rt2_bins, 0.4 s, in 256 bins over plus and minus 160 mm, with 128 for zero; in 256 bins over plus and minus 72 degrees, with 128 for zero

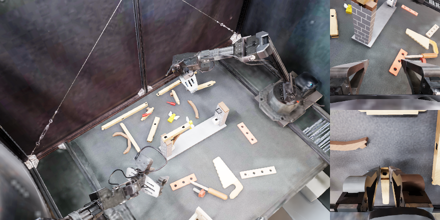R 297 -179 45, -20 -33 -92, 95 -29 -10, 13. L 38 203 101, 9 -80 -59, -92 -29 26, 62. Camera -285 417 1215, 41 -31 -86, -59 -80 0

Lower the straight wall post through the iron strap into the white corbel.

0 78 137 167 161 163 168 255 128 128 128 128 128 128 0
